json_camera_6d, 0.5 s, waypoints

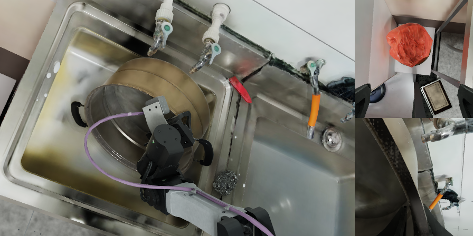R 16 -2 1100, 40 -59 71, 73 -27 -63, 14. L -444 -146 696, -35 -15 92, 87 31 38, 90. Camera 1207, 47 -29 -83
{"right": {"position": [0.016, -0.002, 1.100], "rotation": [-0.558, -0.765, -0.321, 0.728, -0.266, -0.632], "gripper": 0.014}, "left": {"position": [-0.444, -0.146, 0.696], "rotation": [0.341, -0.940, -0.027, 0.873, 0.306, 0.380], "gripper": 0.090}}

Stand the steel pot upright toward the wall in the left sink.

{"right": {"position": [0.029, -0.013, 1.104], "rotation": [-0.406, -0.888, -0.216, 0.845, -0.275, -0.458], "gripper": 0.000}, "left": {"position": [-0.444, -0.146, 0.696], "rotation": [0.342, -0.939, -0.027, 0.873, 0.306, 0.380], "gripper": 0.090}}
